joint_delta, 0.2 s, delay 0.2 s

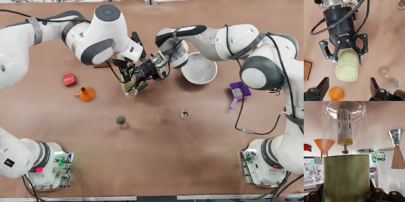R joints 32 48 17 -95 84 119 39, 332 143 136, -49 84 -22, -86 -51 0, 68. L joints -33 -4 -19 -126 -1 123 19, 327 130 270, 0 0 -100, -93 -36 0, 73. Camera -82 9 1055, 33 0 -94, -1 -100 -1

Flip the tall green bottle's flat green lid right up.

R500500500500500500500460 L500505500502497501501499
